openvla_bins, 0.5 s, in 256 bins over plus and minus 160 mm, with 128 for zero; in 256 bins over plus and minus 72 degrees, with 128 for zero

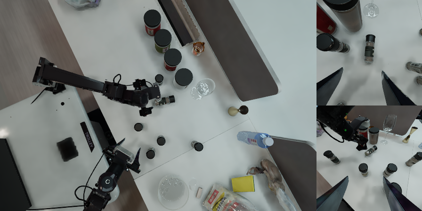R -117 167 743, 43 -70 57, 86 50 -4, 66. L -40 -36 844, 50 0 87, 20 97 -11, 85. Camera 948, 0 -9 -100

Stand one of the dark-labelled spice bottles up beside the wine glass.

128 128 128 128 128 128 196 138 143 153 129 127 129 255
